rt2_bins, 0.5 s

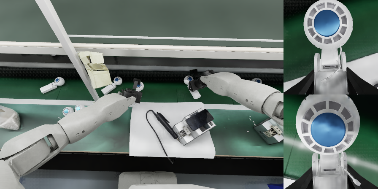R 689 -302 74, 28 8 -96, 28 -96 0, 43. L 613 91 103, 53 -18 -83, -32 -95 0, 44. Base. Head 0 60. Camera 163 62 898, 50 -1 -87, -1 -100 1

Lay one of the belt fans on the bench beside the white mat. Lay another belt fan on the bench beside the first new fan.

0 129 128 129 127 127 129 184 62 211 122 127 129 164 184 128 128 128 128 128
